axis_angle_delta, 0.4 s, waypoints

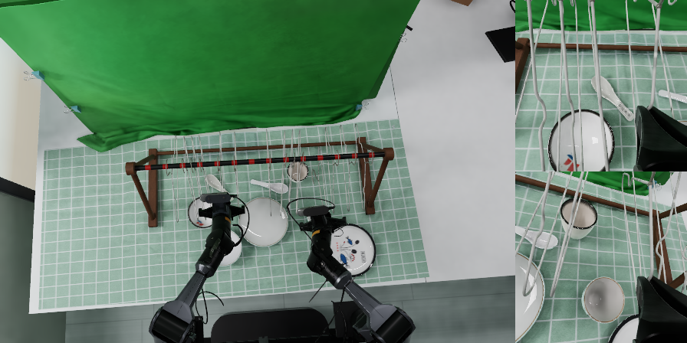R 359 -186 178, 68 -24 -69, 2 -94 34, 2. L 423 140 161, 70 0 -71, 0 -100 0, 2. Camera 165 41 1524, 24 -2 -97, -7 -100 0

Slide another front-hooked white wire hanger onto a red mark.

right position: -8.9 -1.9 7.0; rotation: -0.61 -0.21 0.76 26.6; gripper: 0.0
left position: -0.3 0.1 0.4; rotation: -0.47 -0.38 -0.80 1.0; gripper: 0.0
